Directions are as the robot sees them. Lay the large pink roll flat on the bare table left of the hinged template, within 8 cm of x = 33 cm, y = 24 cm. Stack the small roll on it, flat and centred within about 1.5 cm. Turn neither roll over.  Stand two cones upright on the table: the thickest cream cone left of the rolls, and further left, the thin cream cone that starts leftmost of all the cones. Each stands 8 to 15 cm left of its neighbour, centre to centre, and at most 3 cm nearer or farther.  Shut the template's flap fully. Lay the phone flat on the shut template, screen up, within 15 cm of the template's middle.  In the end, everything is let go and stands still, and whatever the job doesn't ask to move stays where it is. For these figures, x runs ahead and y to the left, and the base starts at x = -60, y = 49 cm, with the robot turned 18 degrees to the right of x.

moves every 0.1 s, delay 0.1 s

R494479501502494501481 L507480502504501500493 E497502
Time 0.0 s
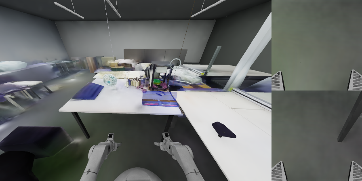C531 R567721349499586552600502497119e556616230 L450722349499587550600501501120e441616230 E500530

R488457501504488502481 L514460504507502500493
R486450498504486502493 L516453501508502500500
R487450497504485501500 L514454500508502500500
R486450498505485501500 L515454499507502500500
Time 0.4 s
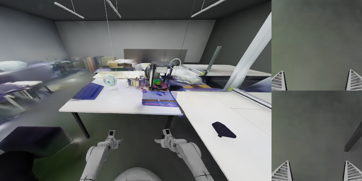C531 R562702351487582556599505516098e565615225 L456703351501580560600500498112e442614223 E500530

R486450498505485501500 L515454500507502500500
R486450497504485502500 L514453501508502500500
R488450499504486501500 L514453500508502500500
R488450499505486501500 L514454500508502500500
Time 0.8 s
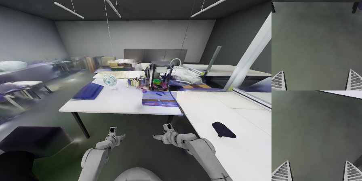C531 R555680351472577557593506537098e578614223 L463683353504572569600499495112e443612215 E500530

R488449500505486501500 L513454501508501501500
R488449499505485501500 L513453502508501501500
R487448501505485501500 L514452503508502500500
R487447502505486501500 L513453502508502500500
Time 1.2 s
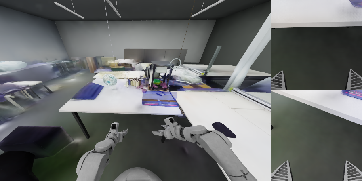C531 R549660351458572555583505556098e591610227 L470663354506563577600500492112e443611210 E500530

R487447503505486502500 L513453502508502501500
R486447503505485502500 L513453502508502501500
R486446504506485501500 L513453503508502500500
R493466504505492500500 L506473501505501500500
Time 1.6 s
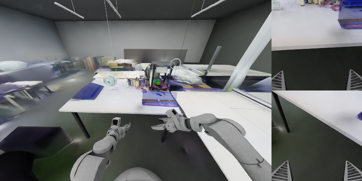C531 R543639351445567549569504572098e601607234 L477643355509553584599501488112e443610208 E500530

R499488504502498500500e509494505 L500493500
R499497501e506496502 L498499500
R503498503 L498499500
R501498502 L498499500
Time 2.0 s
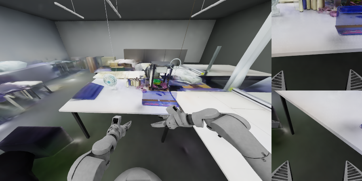C531 R542636351444567549568503573098e605605237 L477642355510553585599501488112e442610208 E500530

R501498502 L498499501
R501498502 L499499501
hold
hold
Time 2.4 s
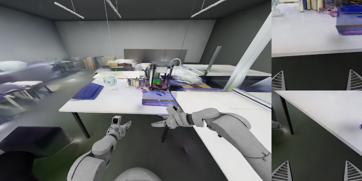C531 R542636352444567549568503573098e605605237 L477642355509552585599501488112e442610208 E500530

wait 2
B505499500
B510499499
B514498499
B518497500
B520497500
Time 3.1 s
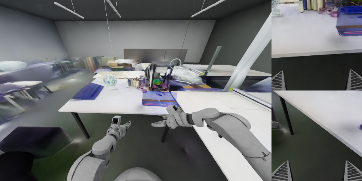C530 R543629355444567549567503574098e607598241 L478635358509552585599501489112e444603211 E500530

B521497500
B522496499
B522496499
B522496500
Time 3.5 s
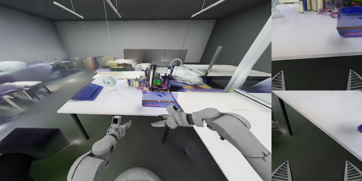C530 R542628352444567549568503573098e604597238 L476634356509552585599501488112e441602209 E500530

B522496500
B522496500
B521496500
B521496499
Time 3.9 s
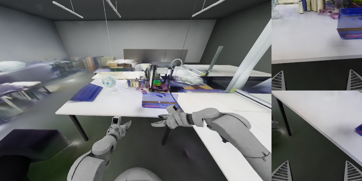C530 R542633352444567549567503574098e606603238 L477640355509552585599501489112e443608208 E500530

B521496499
B522497500
B522497500
B522497499
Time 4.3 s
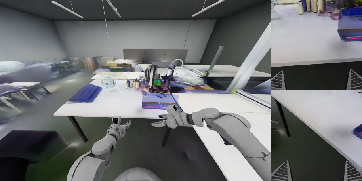C531 R541630347444567549568503573098e604599233 L476636351509552585599501489112e441604203 E500530

B522496499
B522496499
B522496500
B521496500
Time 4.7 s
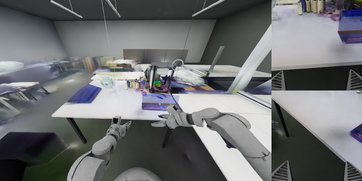C531 R541631351444567549568503573098e603600237 L476637355509552585599501488112e441605208 E500530

B521496499
B521496499
B522496499
B522496500
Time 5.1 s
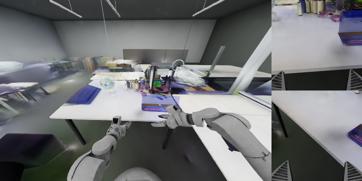C530 R540631350444567549567503574099e603600236 L474637353509552585599501489112e440605206 E500530

B522496499
B522496499
B522496499
B522497500
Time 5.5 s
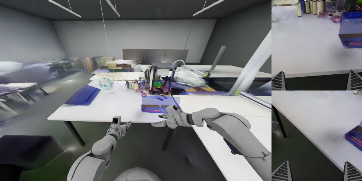C531 R541634352444567550569503573099e602603237 L476640356510552585599501487112e440608209 E500530

B521497500
B521497499
B521496499
B522496499
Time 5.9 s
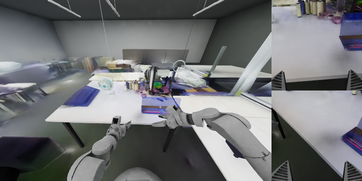C530 R540629356443567548566503575099e605598243 L475636358508552585600501490112e443603210 E500530

B522496500
B522496500
B522496499
B522496499
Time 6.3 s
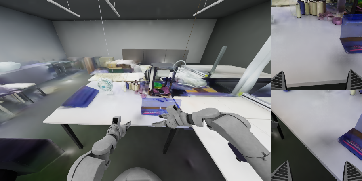C530 R539630354444567549567503574099e603599240 L474636357509552585599501489112e440604210 E500530

B522496499
B522496500
B522496500
B521496499
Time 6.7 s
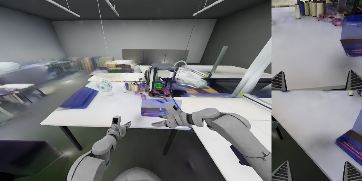C530 R542629359443567549567503574099e606598245 L477635362508552585599501489112e443603214 E500530

B521496499
B521497499
B521497500
B522497500
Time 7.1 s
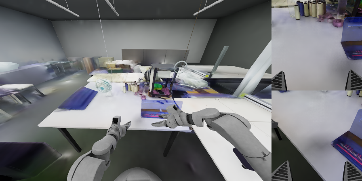C530 R537629352444567549567503574099e601598239 L472635356509552585599501489112e438603208 E500530

B522496499
B522496499
B522496499
B522496500
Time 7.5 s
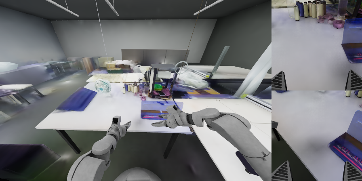C531 R541632353444567550568503573099e603601238 L476638357510552585599501488112e440606210 E500530

B522496500
B522496499
B522496499
B521496499
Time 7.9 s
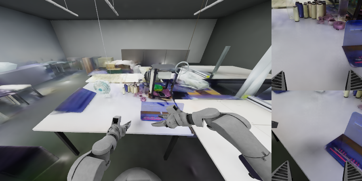C531 R540630352444566549568503574099e603599238 L475637355509552585599501489112e441604207 E500530

B521496500
B521496500
B522496499
B522497499
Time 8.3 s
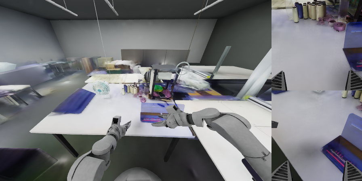C530 R540632353443566549567503574099e604601239 L475638356508552585599501489112e442606208 E500530

B522497499
B522497500
B522496500
B522496499
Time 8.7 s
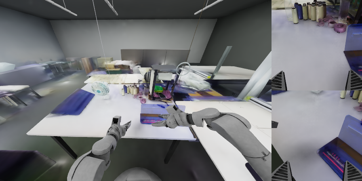C530 R542630351444566549568503574099e605599237 L476636355509552585599501489112e442604207 E500530

B522496499
B521496499
B521496499
B521496499
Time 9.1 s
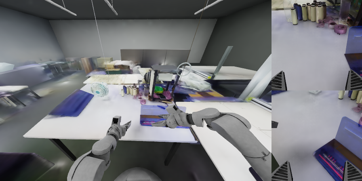C530 R539629358445566550569503572099e599598243 L473635363511552585599501487112e436603216 E500530

B522496500
B522496500
B522496499
B522496499
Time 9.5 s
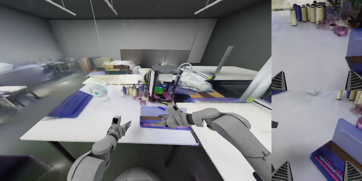C530 R540629354443566549567503574099e603598240 L474635357508552585599501489112e441603209 E500530

B522497500
B522497500
B522497499
B522496499
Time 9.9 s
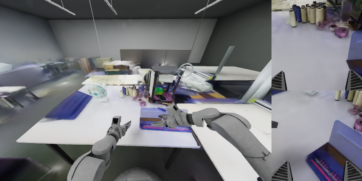C530 R540629352443566548566503575099e604598238 L474635354507552585600501490112e442603206 E500530

B521496499
B521496499
B521496500
B521496500
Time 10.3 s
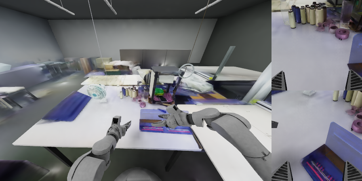C531 R541632351444566549567503574099e604601237 L475639354509552585599501489112e442606207 E500530

B522496500
B522496499
B522496499
B522496499
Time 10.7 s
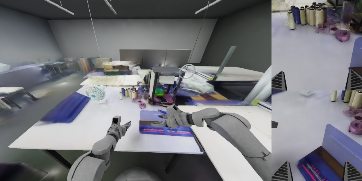C530 R538630355444566549567503574099e602599241 L473636358509552585599501489112e439604210 E500530

B522496500
B522497500
B522497499
B522497499
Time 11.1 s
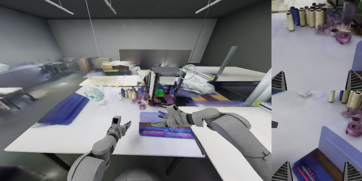C530 R540632357443566549567503574099e604601243 L474638360508552585599501489112e441606212 E500530

B521496499
B521496499
B521496499
B521496500
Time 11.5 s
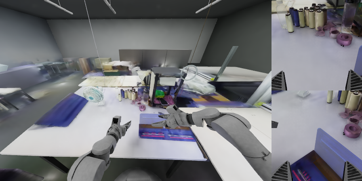C530 R543632354444566549568503574099e606601240 L477639358509552585599501489112e443606210 E500530

B522496500
B522496499
B522496499
B522496499
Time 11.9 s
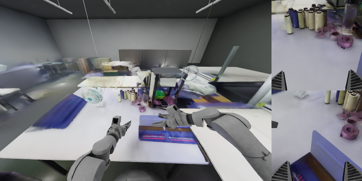C530 R540630354443566549567503574099e604599240 L475637357508552585599501490112e442604209 E500530

B522496500
B522497500
B522497499
B521497499
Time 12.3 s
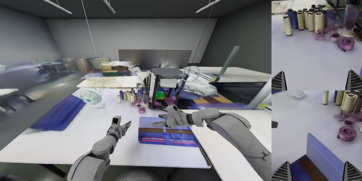C530 R536629352444566549567503574099e600598238 L471635355508552585599501489112e437603208 E500530

B521496499
B521496499
B522496500
B522496500
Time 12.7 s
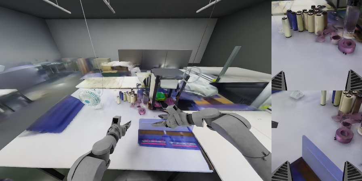C531 R541629352444566549567503574099e604598238 L475635355509552585599501489112e442603208 E500530

B522496499
B522496499
B522496499
B522496499
